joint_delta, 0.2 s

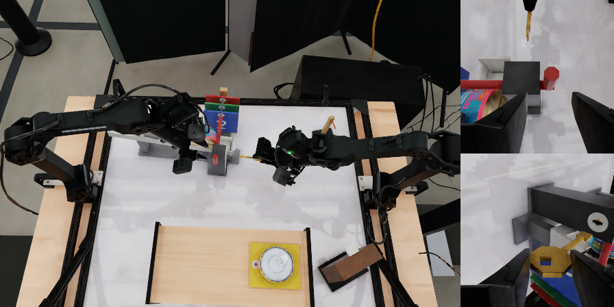R joints -10 82 45 -8 5 -94, 89 -83 140, 22 68 -70, 5 70 71, 30. L joints 17 86 71 -41 12 17, 78 81 208, -4 -60 -80, -100 6 0, 32. Camera -303 12 1066, 40 -1 -92, 2 -100 1

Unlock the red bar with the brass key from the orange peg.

R503512511504505501470 L500500500500500500499
